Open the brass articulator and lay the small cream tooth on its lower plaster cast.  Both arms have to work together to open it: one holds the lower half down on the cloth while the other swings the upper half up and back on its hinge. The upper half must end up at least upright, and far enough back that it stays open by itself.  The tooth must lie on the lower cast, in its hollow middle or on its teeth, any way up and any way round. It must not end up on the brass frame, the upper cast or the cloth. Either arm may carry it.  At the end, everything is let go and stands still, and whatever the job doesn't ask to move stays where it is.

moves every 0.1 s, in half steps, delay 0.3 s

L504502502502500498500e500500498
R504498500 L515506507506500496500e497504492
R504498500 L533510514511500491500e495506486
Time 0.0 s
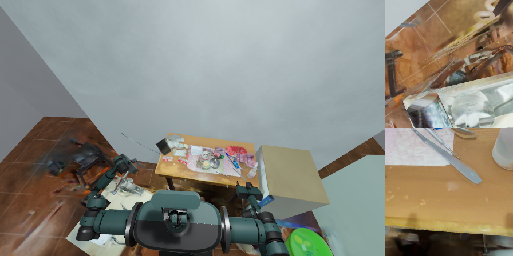C552 R592783345505563577600503491086e592763220 L382779381499596529570521432086e342755318

L550512518517500485500e493508481
L564512519521502480500e492510473
L577510514522506476500e492512471
L589504505522508472500e489512467
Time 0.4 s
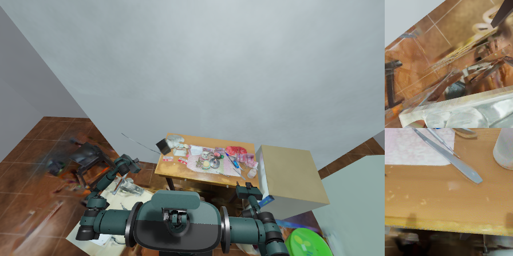C552 R592783345505563577600503491086e592763220 L388781383506593536570521432086e342756316

L596496497522508470500e489510467
L599490488520510466500e489510465
L597484479516512467500e489508465
L590478469514512467500e489508467
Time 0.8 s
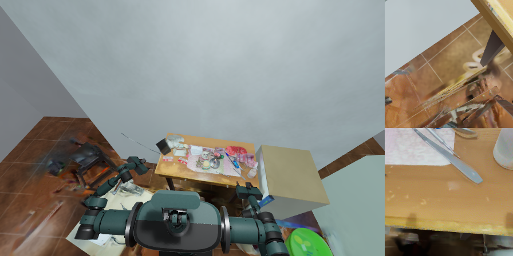C552 R592783345505563577600503491086e592763220 L407781386526583550571519432086e339759309

L578474466512512469500e490506469
L562476467508510473500e492504475
L544480473504506480500e495504482
L525490484501502490500e499502490
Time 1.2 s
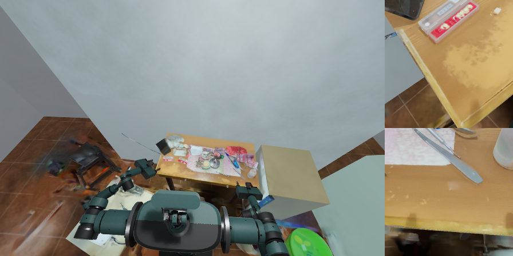C552 R592783345505563577600503491086e592763220 L428776381551566556568510427086e337760303

L506500496e500502498
hold
hold
hold
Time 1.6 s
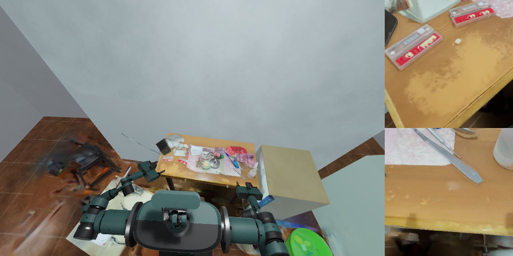C552 R592783345505563577600503491086e592763220 L437772376561557555565504424086e337761299

hold
L506506502500500498500e506506496
L528518502502500496500e527522488
L556530502503500492500e556542478
L584540502505502488500e586556465
L606542496505502488500e607558458
L626536491505502486500e625554454
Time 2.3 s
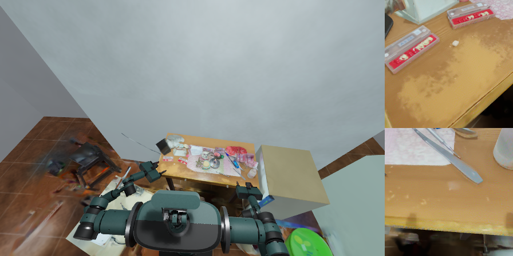C552 R592783345505563577600503491086e592763220 L441775377562555556566503425086e341764297

L637526484507504485500e631542452
L643508479509504485500e635530452
L635494478509504487500e625516458
L617484479507504489500e608504466
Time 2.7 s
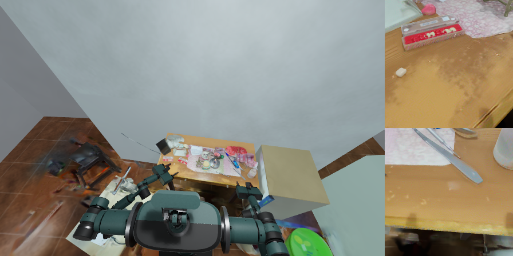C552 R592783345505563577600503491086e592763220 L465784375568546557564500423086e364775289

L589478485507502491500e584498476
L553484490504502494500e549496484
L520494496e518498495
hold
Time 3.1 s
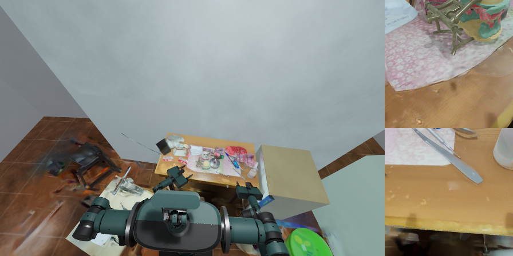C552 R592783345505563577600503491086e592763220 L492782371573536558562500421086e388779281

hold
hold
hold
R502498502502502500500e502500500
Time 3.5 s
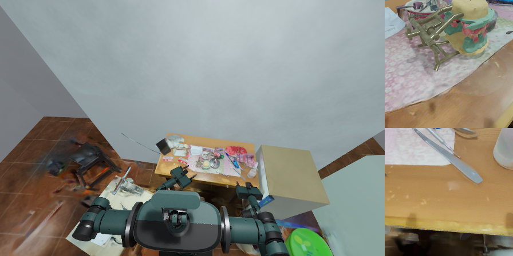C552 R592783345505563577600503491086e592763219 L497781370575534557561500421086e394779279

R512496505506504498500e506494494
R521492510512508495500e511490487
R525486512516510493500e519484483
R519482515519506491500e522480478
R505478516523500490500e524474474
R487480511523494492500e528470472
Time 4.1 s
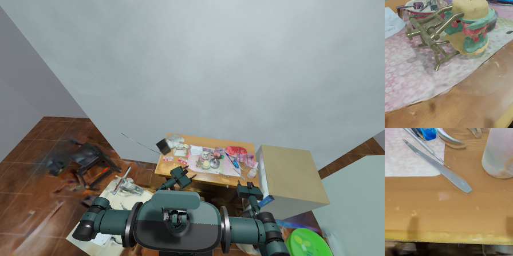C552 R596781347510558581599503486086e593761217 L497781370575534557561500421086e394779279

R466484505524486494500e528468472
R444496496520476495500e528466472
R427508487512470499500e528468478
R418518476506468502500e527468480
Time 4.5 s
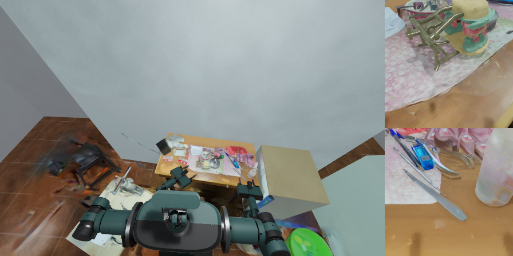C552 R595776349512542590599500487086e599756212 L497781370575534557561500421086e394779279

R415526468502468502500e523472482
R425532464498472502500e519476487
R443526466498478502500e513482489
R468518478498486500500e508488493
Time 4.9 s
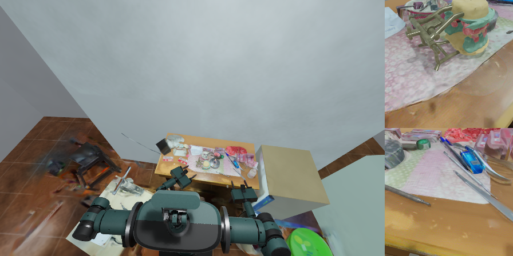C552 R579778346491534594600501509086e604749207 L497781370575534557561500421086e394779279

R487508493e504496500
hold
hold
hold
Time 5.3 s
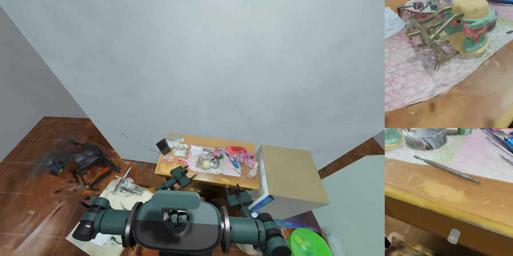C552 R568783340478535591597502523086e607745205 L497781370575534557561500421086e394779279

hold
R496494504e502502504
R481478515508496503500e497512508
R462456527517490509500e489524515
R447438536521484508500e482534523
R431428539525478510500e476544534
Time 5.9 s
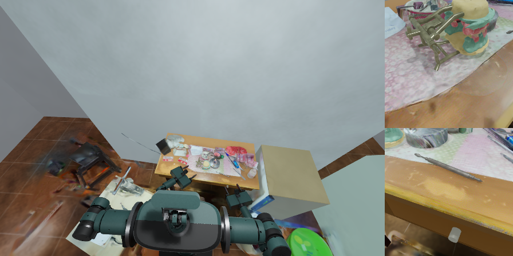C552 R567782340477534591597503523086e607746206 L497781370575534557561500421086e394779279

R419424538525474510500e471550544
R412430533523470506500e476552554
R408438527520466502500e468554561
R407452523512468501500e469552569
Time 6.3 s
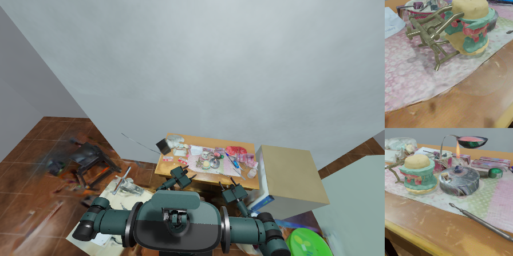C552 R554769348462517591592506537086e602754212 L497781370575534557561500421086e394779279

R413470523508468493500e466552577
R426490524501472490500e462546579
R438504527495478486500e462540579
R454516532489484485500e464532579
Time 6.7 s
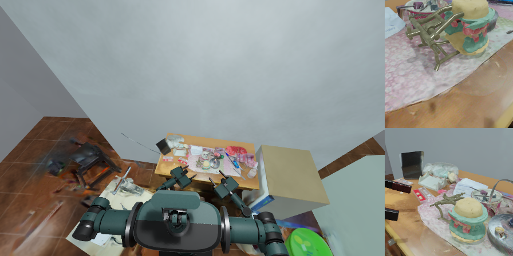C552 R534757353440506580580502560086e596765226 L497781370575534557561500421086e394779279

R469522534487490483500e466526577
R483522537485496485500e469520571
R493522537485502487500e474514560
R498518530487504487500e480508550
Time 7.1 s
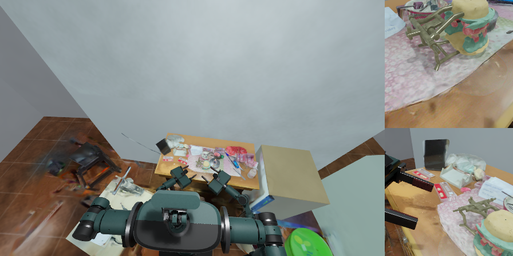C552 R522759359430517569570499571086e588773242 L497781370575534557561500421086e394779279

R504514524491502491500e485506537
R503506514496502496500e490502521
R500502504e497500508
hold
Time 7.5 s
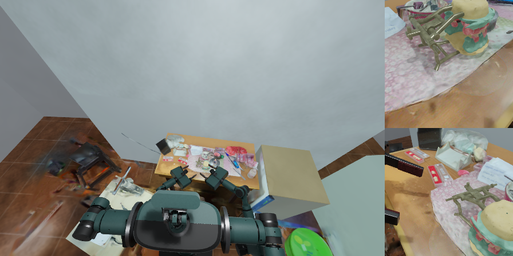C552 R520764366432531567570500571086e583776254 L497781370575534557561500421086e394779279

hold
hold
hold
R507506508 L504506506500500500460
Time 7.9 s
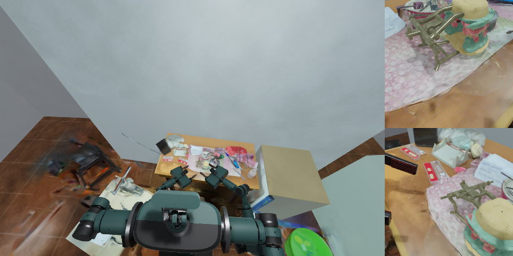C552 R521765367433533567571501570086e582777256 L497781370575534557561500421086e394779279

R515512515 L509512513500500500460
R517514517 L509512515502500500460
R513510511 L507508510502500500473e516498497
R511510513 L507506510500500500486e518498497
R511514517 L509510513498500500495
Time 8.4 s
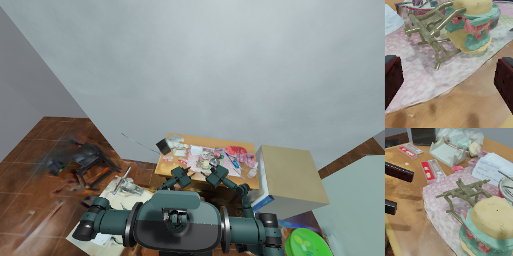C552 R522766369433533567571501570086e583777257 L498783372575534557561500421047e394779280

R513516517 L511512515
R509512511 L507508512
R507512514 L507508512
R507516517 L511510513
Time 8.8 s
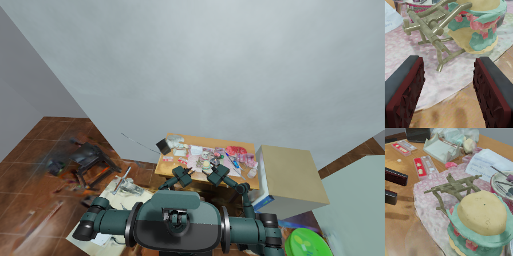C552 R525769372433533567571501571086e585777259 L500785374575534557561500421027e397778281

R507520519 L513510515
R505514514 L509506511
R501512512 L509506509e514498501
R501516516500498498500 L511508511e518496501
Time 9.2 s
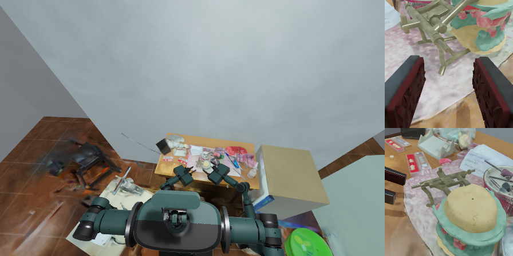C552 R526773375433533567571501571086e586777260 L502788377575534557561500421027e399778283

R501518516 L511508513
R499514514 L509506511
R497512512 L509504509
R495512510 L509504509
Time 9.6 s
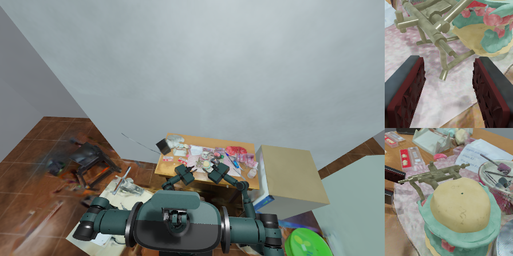C552 R527776378433534566570500571086e587777262 L504789379575534557561500421027e401777284

R495512508 L509504509
R497510508 L509504507
R497508508 L506504506
R497508508 L506504506
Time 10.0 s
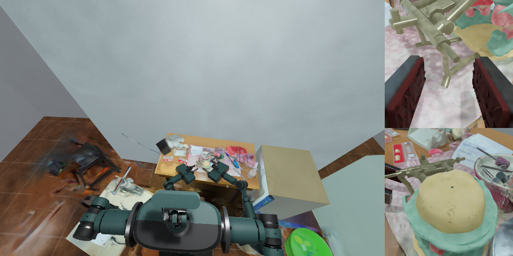C552 R527779381433534566571500571086e587777264 L506791381575534557561500421027e403777286

R496506506 L504502506
R496506504 L504500506
R496506504 L504502504
R496504504 L504502504
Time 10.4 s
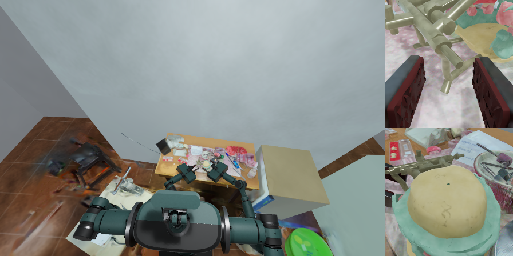C552 R526781383433534566571500571086e586777265 L507792383575534557561500421027e404776287

R496504504 L504502504
R496504502 L504500504
R496504502 L504500504
R496504502 L502500504
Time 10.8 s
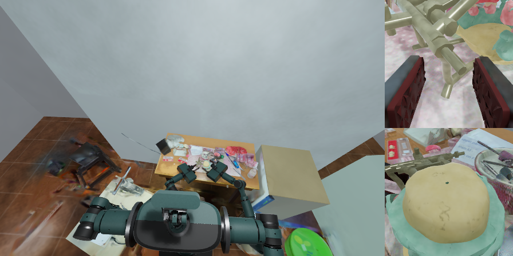C552 R525783384433534566571500571086e586777266 L508792383575534557561500421027e405776288

R498502502 L502500502
R498502502 L502502502
R496502502 L502502504
R498502504 L502500504
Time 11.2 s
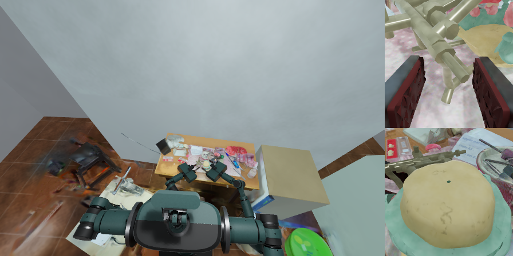C552 R525783384433534566571500571086e585777266 L509793384575534557561500421027e406776288

R498504504 L504500502
R498504502 L504500502
R498502502 L502500502
R496502502 L502502504
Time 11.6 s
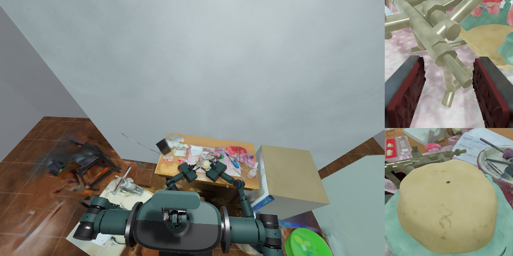C552 R524784385433534566571500571086e585777266 L509793384575534557561500421027e406776289

R496502502 L502502504
R498502502
hold
hold
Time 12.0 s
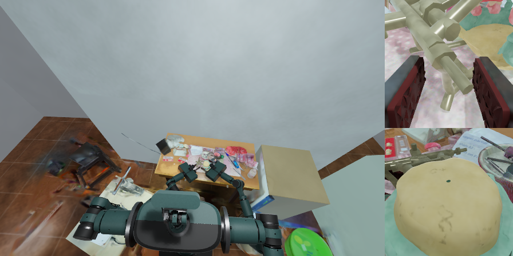C552 R524785385433534566571500571086e584777267 L510793385575534557561500421027e407775289

hold
hold
R500500500500500500476 L500500500502500500473
R500500500500500500476 L500500500502500500473
R500500500500500500489 L500500500500500500488
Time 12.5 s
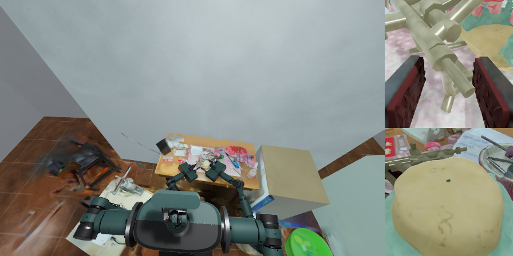C552 R523785385433534566571500571086e584777267 L510793385575534557561500421027e407775289

R500500500500500500489 L500500500500500502493
R500500500500500500489 L500500500500500500493
L500500500500500500493
L500502500
